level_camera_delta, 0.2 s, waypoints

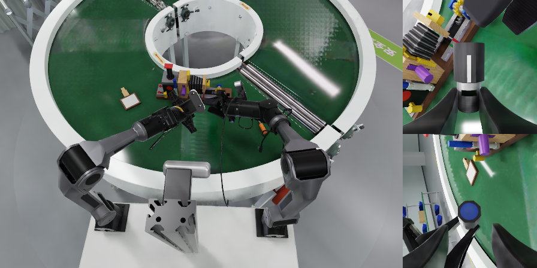R 36 736 514, -84 39 37, 38 92 -12, 42. L -41 762 513, 28 71 64, 49 47 -73, 22. Camera 921, 1 88 47, 100 -1 0

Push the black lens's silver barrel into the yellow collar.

R487506507501501500499 L500500500500500500478
